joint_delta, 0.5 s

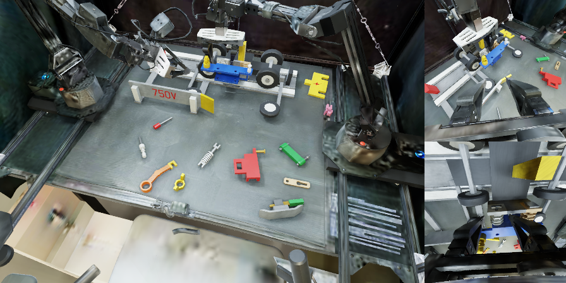R joints -23 36 -32 0 89 69, 190 6 119, -1 -6 -100, -2 -100 6, 58. L joints -15 -12 40 67 51 -104, 54 92 192, 57 -60 -56, -70 -71 4, 46. Camera -563 -161 708, 57 15 -81, 25 -97 -1

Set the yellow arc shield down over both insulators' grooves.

R500505441500555499501 L487511511506506496499
